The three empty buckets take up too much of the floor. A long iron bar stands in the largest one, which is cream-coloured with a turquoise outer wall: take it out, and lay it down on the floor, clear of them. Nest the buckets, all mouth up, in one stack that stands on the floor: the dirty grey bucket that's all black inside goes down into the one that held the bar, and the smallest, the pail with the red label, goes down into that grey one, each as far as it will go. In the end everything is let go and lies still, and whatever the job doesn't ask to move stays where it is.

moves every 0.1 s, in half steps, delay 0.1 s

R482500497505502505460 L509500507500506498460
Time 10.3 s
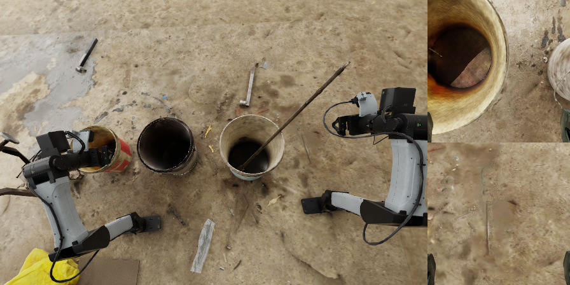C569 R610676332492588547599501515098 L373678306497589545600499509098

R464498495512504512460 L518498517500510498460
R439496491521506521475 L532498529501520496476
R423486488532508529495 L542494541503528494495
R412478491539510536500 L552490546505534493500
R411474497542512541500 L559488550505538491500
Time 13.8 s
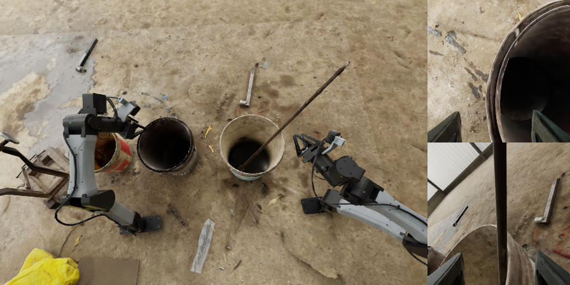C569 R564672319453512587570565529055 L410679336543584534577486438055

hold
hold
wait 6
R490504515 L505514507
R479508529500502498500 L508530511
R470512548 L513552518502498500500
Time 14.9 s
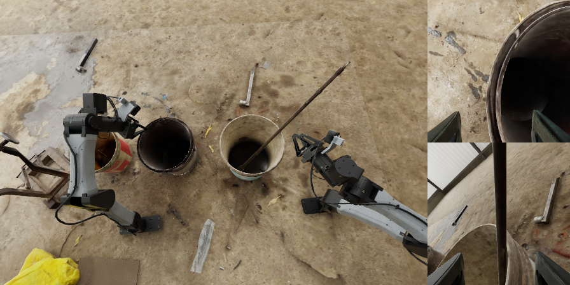C569 R563672320453513587571565528055 L411680336543584534577486437055

R465508557502502498500 L515560521
R467500560 L516548525510496502500
R465490557505496505500 L516528527516496502500
R471478546509496507500 L511512524518494503500
R476464535511494510500 L505504519516494502500
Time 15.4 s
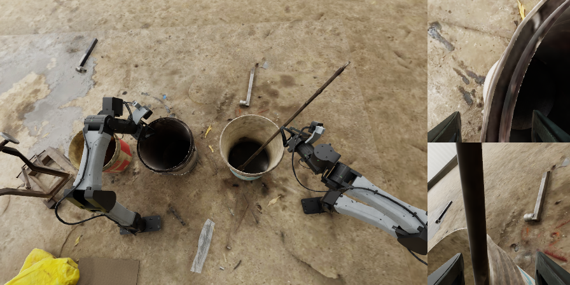C569 R556682332458522588576561522055 L416696339544585528575482437055

R480456525513494510500 L500498514514494502500
R484460524511496508500 L498496512512494502500
R489466517509496505500 L497492506510494502500
R493470509509496505500 L496488501510494502500
R497470504509496505470 L494486499508494501470
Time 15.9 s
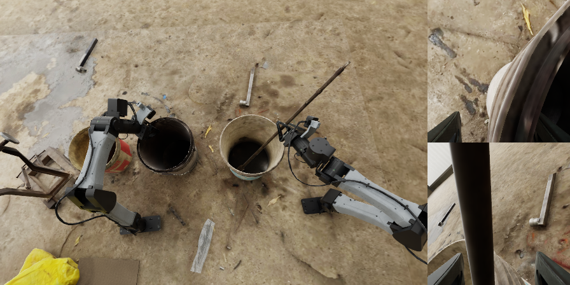C569 R553681337456519588574563523055 L417699342544584531576484436055

R497470504507498505470 L494486497508494501470
R499476504508498503485 L490490500508496503485
R500476502506498503500 L488496500505496505500
R500478502506498503500 L488498500503496505500
R500482502 L490498500
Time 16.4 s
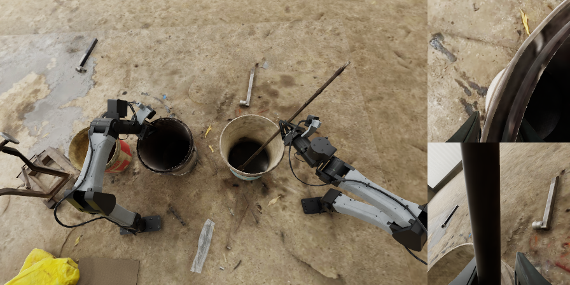C569 R553679337456517588573563525025 L418697342544583534576486436025

R500490500504498501475 L494496501502498502475
R500496500502500500475 L494496499500498500475
R500498498500500500488 L498500500500498500483
R500500498500500500488 L498500502498496498483
R500500500500500500488 L498500502498496498483
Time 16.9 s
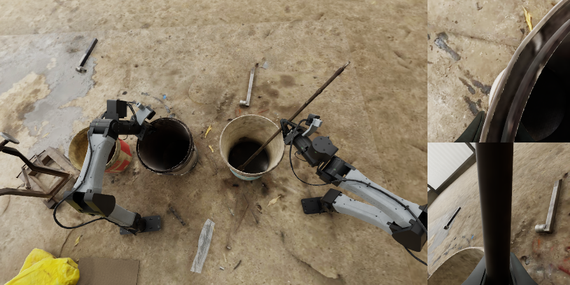C569 R553677338455515588573564526014 L417697341542584535576488436017

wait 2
R500482500 L500488502
R502466502 L500476502
R512440512498500502490 L500454502
R521414523499502506490 L502434500
R533398537500502514490 L513422492501502494490
R545382547502506525490 L525410480502506490490
R551368552507510533490 L539404470502508486490
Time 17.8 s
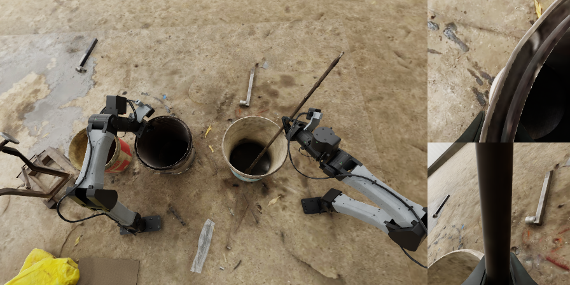C569 R556676341456529585578560520014 L414696343534588532579492439017

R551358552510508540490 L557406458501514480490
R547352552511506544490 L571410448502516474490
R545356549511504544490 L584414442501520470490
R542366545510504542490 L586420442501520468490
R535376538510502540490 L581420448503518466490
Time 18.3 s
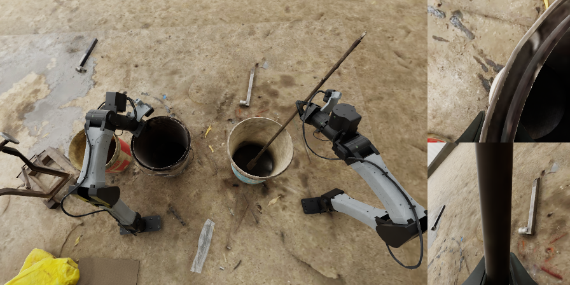C569 R568666352459533585573567509014 L413692340527592528579496439017

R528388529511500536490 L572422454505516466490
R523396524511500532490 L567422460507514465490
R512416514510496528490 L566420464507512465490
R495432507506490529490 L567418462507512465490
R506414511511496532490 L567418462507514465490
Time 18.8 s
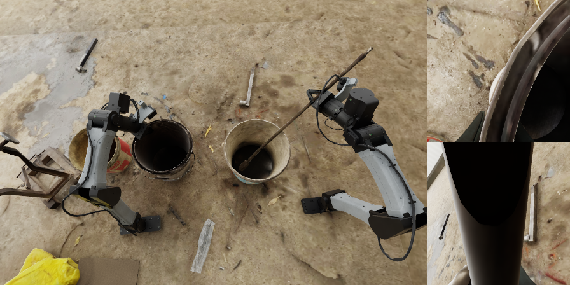C569 R575660358459535584568573504012 L415692337527593524577494437017

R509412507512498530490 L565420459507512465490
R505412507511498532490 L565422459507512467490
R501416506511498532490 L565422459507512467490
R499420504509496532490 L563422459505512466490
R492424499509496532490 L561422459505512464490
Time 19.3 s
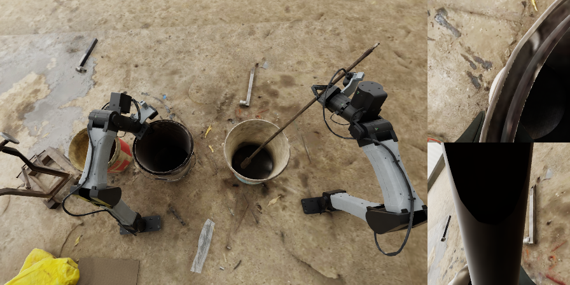C569 R580658361459536584567574501012 L417692337527593524576494435017

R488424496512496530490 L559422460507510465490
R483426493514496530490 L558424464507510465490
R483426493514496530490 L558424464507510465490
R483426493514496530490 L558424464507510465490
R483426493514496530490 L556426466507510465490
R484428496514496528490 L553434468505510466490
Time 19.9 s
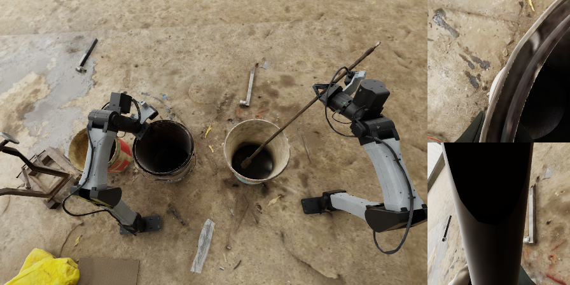C569 R580657361458536583565576501012 L418690336528593524576494435017

R488436496512498526490 L549444471503510468490
R494450499509500520490 L546462477501510470490
R500468500506504515490 L541480486498510473490
R502482500502504510490 L537494496495508477490
R504494499499504506490 L530502503495506481490
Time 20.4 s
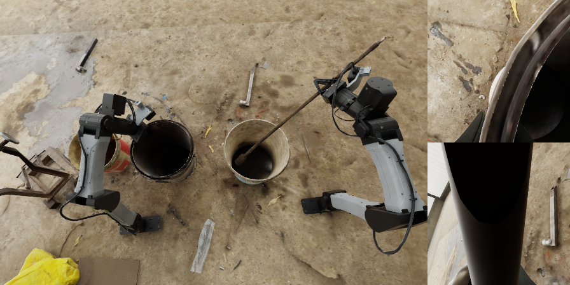C569 R578649361452527584557582507012 L421682331534590527574492434017

R504498499 L525504506496506483490
R505502497 L521504507498504488490
R505502497 L517506507498504490490
R504502499 L513508506497502491490
R502504500 L511508506497502493490
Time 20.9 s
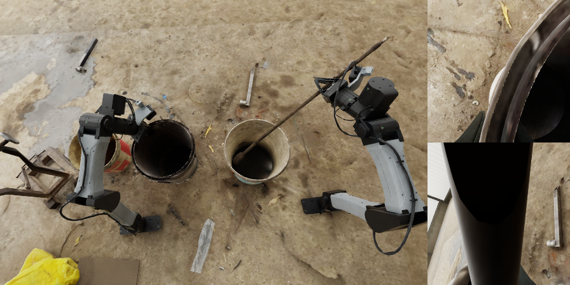C569 R578648361452525584555583506012 L423681331539588527573488432017

R502506500 L512508502495502493490
R502506502 L510506500495502493490
R502506502 L510506500495502493490
R502506500 L510506500495502493490
R502506500 L510504498495502493490
R502506502 L510502498497502493490
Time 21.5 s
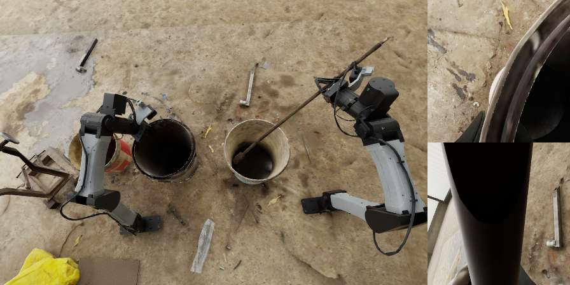C569 R578648361453525584555583506012 L423682332539588527573488432017

R500504502 L511498496497502493490
L511496496499502494490
L509494495499502494490
L509494495499504494490
L509494495499504494490
R519502509495500503490 L523490493499506492490
R538502518491498507490 L536486491499508492490
